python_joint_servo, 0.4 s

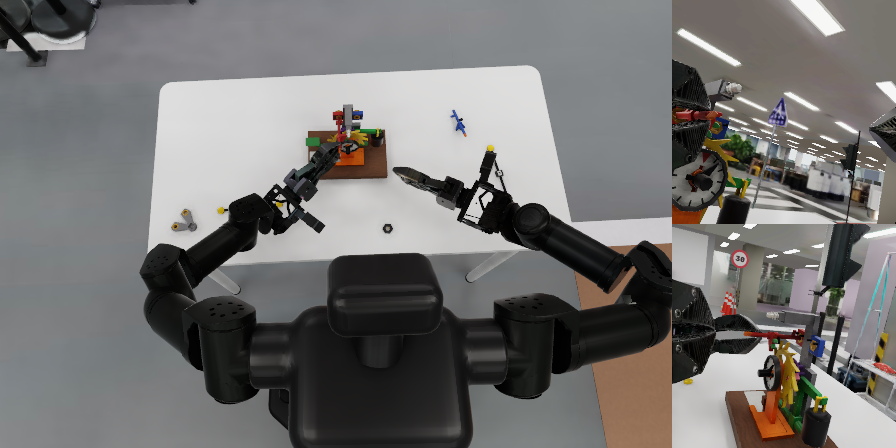R joints -33 -71 63 -111 -132 13 18, 439 -94 204, 50 85 -15, 8 -22 -97, 0. L joints -36 44 -72 -80 -32 -13 41, 532 53 168, 69 -69 23, -1 -33 -94, 7. Camera -24 57 1250, 30 0 -95, -2 -100 -1
right.servo_j([-0.569, -1.242, 1.092, -1.945, -2.312, 0.226, 0.316])
right.gripper.move(0.000)
left.servo_j([-0.632, 0.761, -1.251, -1.401, -0.550, -0.227, 0.722])
left.gripper.move(0.007)

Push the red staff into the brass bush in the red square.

left.servo_j([-0.657, 0.736, -1.250, -1.346, -0.543, -0.259, 0.719])
left.gripper.move(0.000)
